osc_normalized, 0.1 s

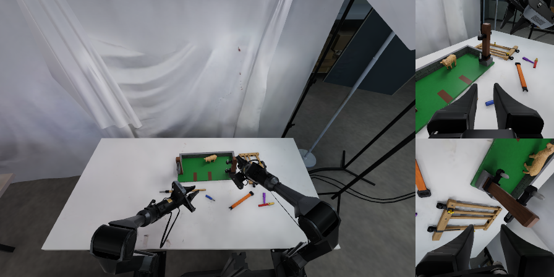R 384 -148 174, 57 -4 -82, 69 57 45, 37. L 281 110 161, 59 -73 -33, -78 -63 0, 23. Camera -99 50 967, 66 -1 -75, -2 -100 -1

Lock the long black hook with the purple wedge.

[-0.004, -0.028, -0.027, 0.050, 0.022, -0.096, 0.24, 0.000, 0.000, 0.000, 0.000, 0.000, 0.000, 0.55]
